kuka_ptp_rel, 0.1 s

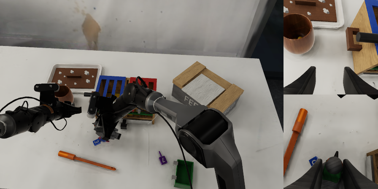R joints 37 118 -85 42 42 -75, 290 115 106, 0 61 -79, 100 2 2, 25. L joints -14 80 -31 5 -1 -18, 343 239 125, 71 -11 -69, -2 -99 13, 35. Camera -152 -69 821, 63 5 -77, 8 -100 0

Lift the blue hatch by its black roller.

R: GRIP(0.0)
L: PTP_REL {A1 0.80, A2 0.56, A3 -1.87, A4 -7.28, A5 2.29, A6 3.97}
L: GRIP(35.5)
